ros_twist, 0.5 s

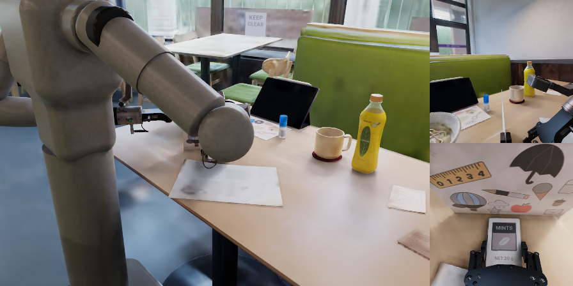R 380 -95 19, 40 60 -69, 84 -55 0, 58. L 344 16 129, 83 -55 1, -55 -83 0, 2. Camera -290 -893 511, 58 70 -40, 77 -64 0

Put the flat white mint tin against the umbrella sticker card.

right_twist: {linear: {x: 0.015, y: 0.021, z: -0.003}, angular: {x: 0.00, y: 0.00, z: 0.00}}
right_gripper: {position: 0.044}
left_twist: {linear: {x: 0.005, y: 0.009, z: 0.000}, angular: {x: 0.00, y: -0.01, z: 0.00}}
left_gripper: {position: 0.000}
